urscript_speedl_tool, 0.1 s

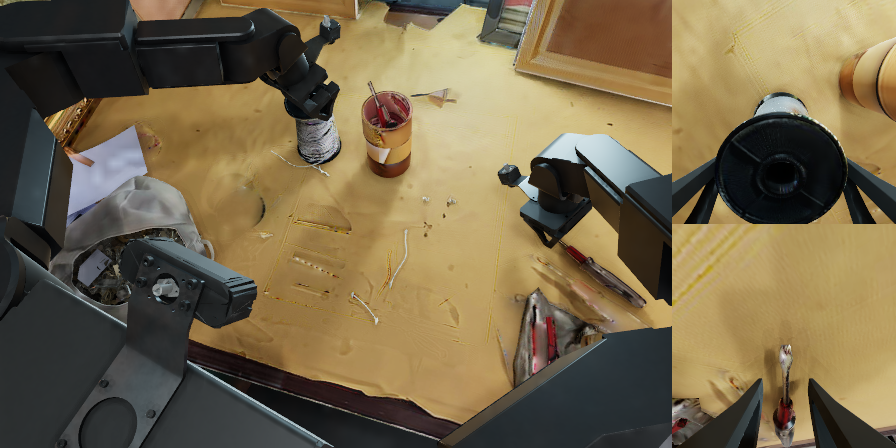R 285 740 352, 19 96 -21, 76 -1 65, 35. L -117 626 580, 15 98 15, 70 0 -71, 89. Base. Camera 759, -10 88 47, 99 11 0

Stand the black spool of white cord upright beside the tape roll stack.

speedl(in_tool([0.003, 0.001, -0.003, 0.00, 0.00, 0.00]), a=5) # right
rq_move(172) # right
speedl(in_tool([0.000, 0.000, 0.000, 0.00, 0.03, 0.00]), a=5) # left
rq_move(64) # left
set_base([0.000, 0.000, 0.00])
